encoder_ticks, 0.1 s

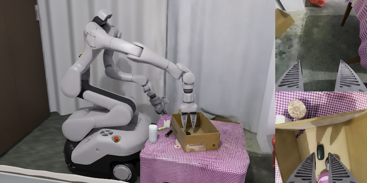R joints 37 -28 -120 -58 23 -13 57, 622 -224 58, 8 1 -100, 98 20 8, 40. L joints 67 1 1 -102 1 55 0, 433 230 -143, 50 1 -86, -2 -100 -2, 119. Base. Camera 679 -1846 878, -22 91 -34, 97 23 0
2468,1728,681,1394,2306,1899,2695,40,2809,2054,2057,882,2057,2677,2048,119,0,0,2048

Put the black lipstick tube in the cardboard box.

2551,1692,630,1287,2396,1811,2660,42,2809,2054,2057,882,2057,2677,2048,119,0,0,2048
